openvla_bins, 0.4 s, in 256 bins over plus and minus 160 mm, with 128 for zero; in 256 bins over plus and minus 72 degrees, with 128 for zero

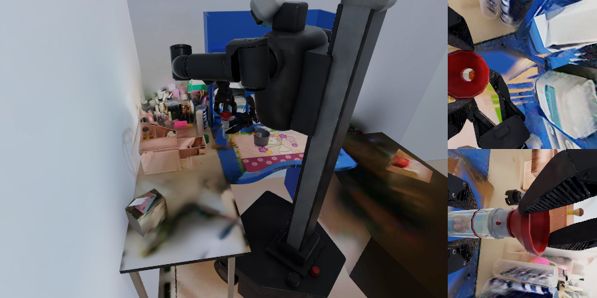R 10 -107 1438, -88 46 -5, -33 -55 77, 38. L 12 -192 1385, 7 57 82, 98 11 -16, 66. Camera 795, 0 -81 -58

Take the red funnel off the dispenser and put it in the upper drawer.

127 128 128 128 128 128 0 125 113 112 128 128 128 69
